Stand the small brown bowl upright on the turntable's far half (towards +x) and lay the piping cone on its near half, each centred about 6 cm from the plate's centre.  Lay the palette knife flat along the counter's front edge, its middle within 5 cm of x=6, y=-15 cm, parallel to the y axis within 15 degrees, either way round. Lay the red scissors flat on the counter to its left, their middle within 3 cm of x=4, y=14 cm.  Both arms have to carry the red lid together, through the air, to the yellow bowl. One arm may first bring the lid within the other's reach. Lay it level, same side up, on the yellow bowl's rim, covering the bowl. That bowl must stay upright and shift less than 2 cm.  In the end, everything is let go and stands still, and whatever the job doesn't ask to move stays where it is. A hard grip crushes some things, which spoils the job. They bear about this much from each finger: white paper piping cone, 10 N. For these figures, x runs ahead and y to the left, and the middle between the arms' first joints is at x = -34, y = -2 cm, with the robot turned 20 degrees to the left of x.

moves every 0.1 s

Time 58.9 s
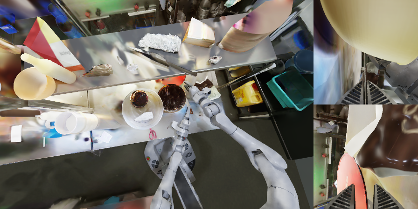C582 R559720325472566570526575439033e629648194 L567720278531510594496401512002e499655145

R492504509
R492506507
R493506506
R494504504
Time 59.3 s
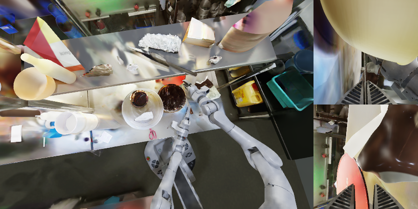C582 R558722329472566570525575439033e626649196 L567720278531510594496401512002e499655145

R494503503
R494503503
R494504503
R494504503
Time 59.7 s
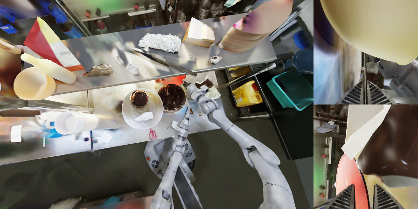C582 R557724330472566570525575439033e624650197 L567720278531510594496401512002e499655145

R494504502
R495502501
R496501500500499500495
R496501499500499500495
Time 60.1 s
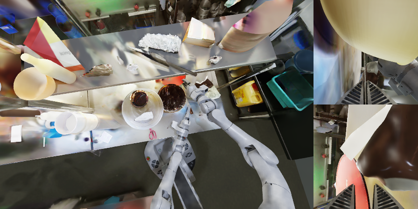C582 R557724331472566570525575439030e623650198 L567720278531510594496401512002e499655145

R496501499500499500492
R496501498499499500492
R496501498499499500492
R497501499500499500492
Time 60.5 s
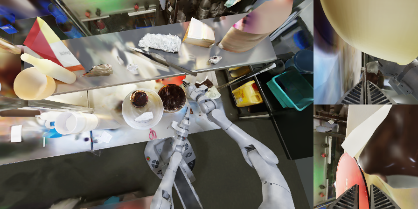C582 R556724331471566570526575439018e622650198 L567720278531510594496401512002e499655145

R498501499500499500492
R500500500500500500493
R500500500500500500495
R501500500500500500495
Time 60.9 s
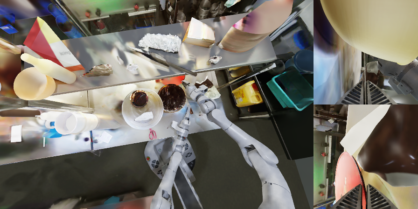C582 R555724331471566569526575440007e622650198 L567720278531510594496401512002e499655145

R501500500500500500495
R500500500500500500495
R500500500500500500495
R500500500500500500506
hold
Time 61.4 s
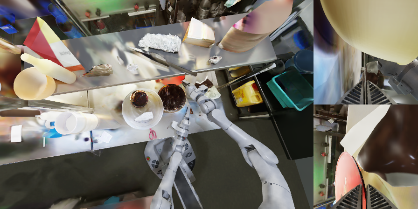C582 R555724331471566569526575440007e622650198 L567720278531510594496401512002e499655145

hold
hold
L499501503
L499502505
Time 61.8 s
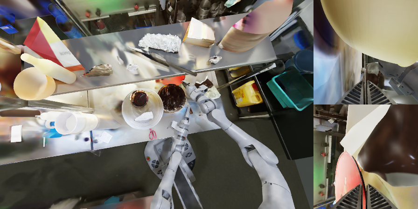C582 R555724331471566569526575440007e622650198 L566720278531510595496401512002e499655146

L499501506
L499500506
R500500500500500500527 L499500504
R500500500500500500527 L501499502
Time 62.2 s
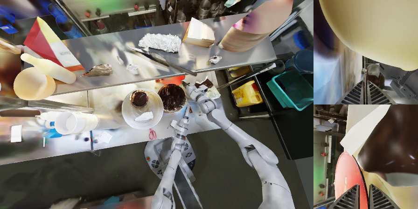C582 R555724331471566569526575440023e622650198 L566721280531510594496401512002e500653149

R500500500500500500517
hold
hold
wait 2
R499501502
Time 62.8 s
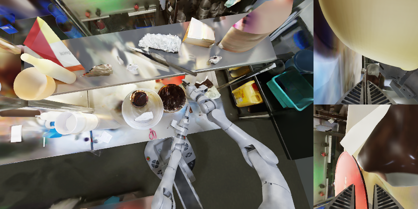C582 R556725331471566569526575440032e622650198 L566720280531510594496401512002e500652149

R498502504
R496502505
R495501505500499500500
R495501505
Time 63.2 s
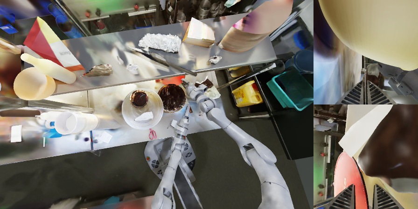C582 R555726332471566569526575439032e621650199 L566720280531510594496401512002e500652149

R496501505500498500500
R496500504
R497499503501499501495
R498499501501500501495
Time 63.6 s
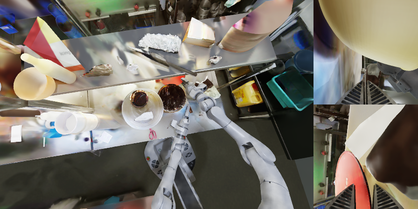C582 R554726334470566569527575440029e620650200 L566720280531510594496401512002e500652149

R499501499500500500492
R500501499499500500492
R500501500499500500492
R500500500500500500492
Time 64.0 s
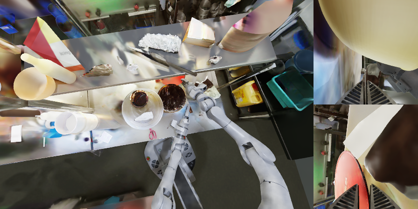C582 R554726334470566569527575440017e619650200 L566720280531510594496401512002e500652149

R499500500500500500492
R499500500500500500493
R500501500500500500494
R500500500500500500495
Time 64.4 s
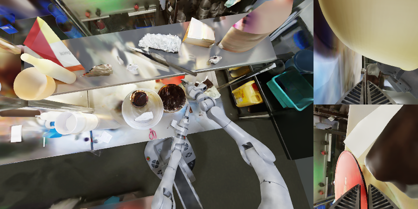C582 R554726334470566569527575440013e619650200 L566720280531510594496401512002e500652149

R500500500500500500495
R500500500500500500506
hold
hold
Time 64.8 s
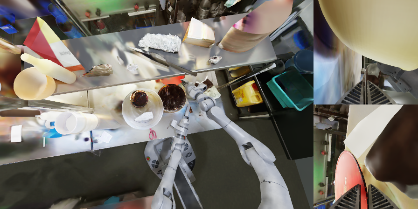C582 R554726334470566569527575440013e619650200 L566720280531510594496401512002e500652149

hold
R500492503503500501490 L500500500500500500490
R501483505505500502490
R504477506507500503490
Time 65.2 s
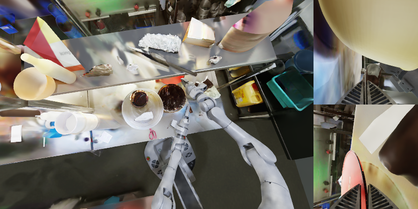C582 R553721335467562572526579444010e621650199 L566720280531510594496401512002e500652149

R506476507508501504489
R505475504510501504490
R505473503511501505492
R505470502512500505492 L504499487
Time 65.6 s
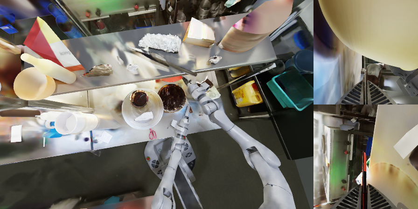C582 R553709337464548580519588456007e625650195 L566720280531510595496401511002e500653147

R505467502513500505493 L509498474
R505467501514500505493e504507481 L512502463499501503498
R506468500514501506494e500508480 L512503460498503505498
R501484496509500505494 L507502471498502504498
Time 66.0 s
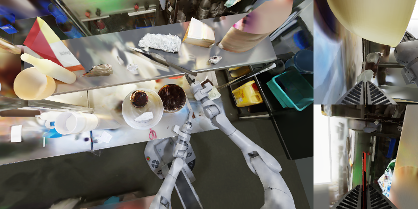C582 R554696338461529587512596474006e627652189 L571718268533512594500401513002e495660133

R504488494507499504494 L506502471497503506498
R509483495509500504494 L509500466497506509498
R512483493509500504494 L510499462497507511498
R518490484506500502494 L506500464497508512498
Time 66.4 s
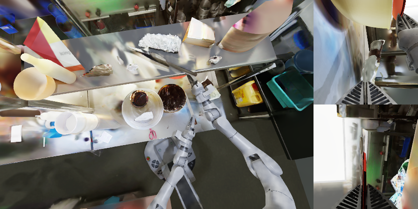C582 R557689336459516590506599485006e629652184 L574718256538520590514402516002e488663123

R524496477504499501494 L504499466498509512498
R520500479 L502500475499507509498
R521501477501499501494 L499501483501509509498
R523498474502499501494e516494474 L497500486502511511498
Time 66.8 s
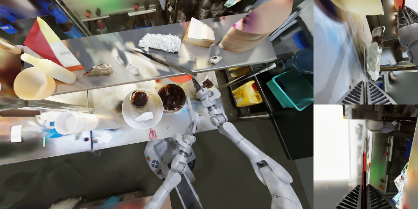C582 R566687327458511590505599489006e636650176 L575718247546527585529405514002e478663120

R519502478e512496478 L494500491502509509498
R519503476501499501494 L494500492502509508498
R523498474 L494501491502512510498
R520501477501499500494 L494501493502510509498
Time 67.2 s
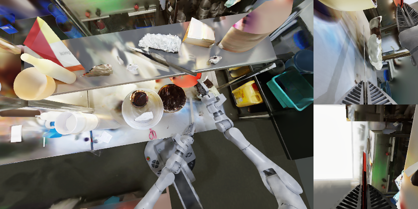C582 R574687318457509590504600492006e642647168 L573718243554531578541409507002e468659122

R519501476 L493500494502509509498
R522498474501499501494 L495501491502511509498
R520501476 L494500493503510508498
R521502474501499500494 L493501493503509509498e484491504
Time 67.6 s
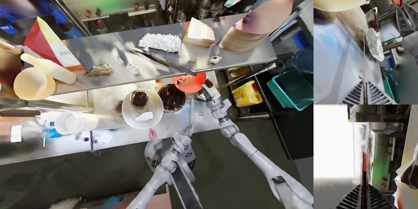C582 R582686310456507590503600493006e647642160 L571718241560535572552414498002e460655125

R523499472 L495500491502510510498e484490505
R521501474 L494500493502509509498
R521501473e507489476 L492500495503510509498
R523499472500499500494e507489475 L493501493502511509498
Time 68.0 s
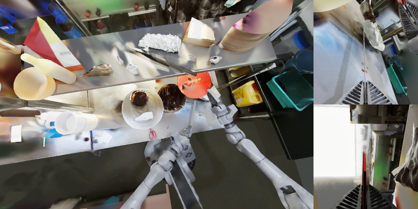C582 R591685300456506590503600494006e651637152 L569718238565541564561421488002e454651128

R521501473 L494500493502510508498
R521501473500499500494 L493500493503510509498
R523499471 L493501492503511509498
R521500474 L493501495503510508498
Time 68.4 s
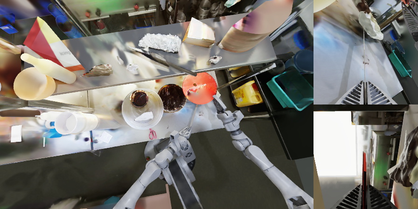C582 R599685289455506589502600495006e654632144 L567718235569547556567429477002e449646133

R521500474500499500494 L492502495504511509498
R522498473 L491502493506514510498
R516501482 L488502495508516509498
R506501493e499499494 L487504498508516508498
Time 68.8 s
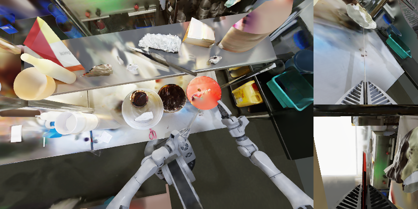C582 R606685281454506589502600495006e656627139 L564719232573551545568440457002e445639139

R501498500e498503498 L485506500508516508498
L486505500509516508498
R500498501 L486505501509516507498e497489513
R500498501 L487505500509515506498e499490512
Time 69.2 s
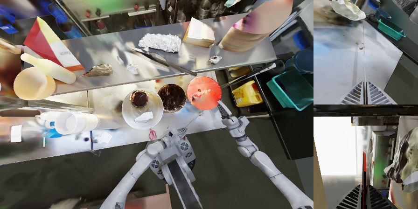C582 R606685281454506589502600495006e655628139 L558721232577553534561453436002e443633146

R500498501 L488505499509515506498
L489504500509516506498
L488502503509516506498
L488503502510516506498
